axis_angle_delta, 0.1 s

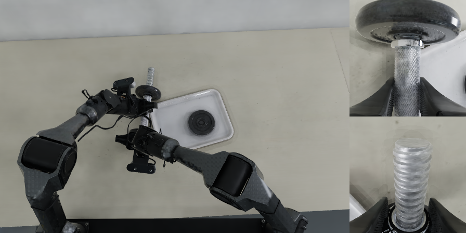R 280 106 39, 25 16 -96, 11 98 19, 45. L 400 92 46, 26 -47 -84, -12 -88 45, 25. Camera 9 -9 982, 36 0 -93, -2 -100 -1

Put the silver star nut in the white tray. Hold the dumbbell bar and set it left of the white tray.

right position: -4.7 0.4 0.0; rotation: -0.77 0.19 0.62 0.7; gripper: 0.0
left position: 0.0 0.0 0.0; gripper: 0.0
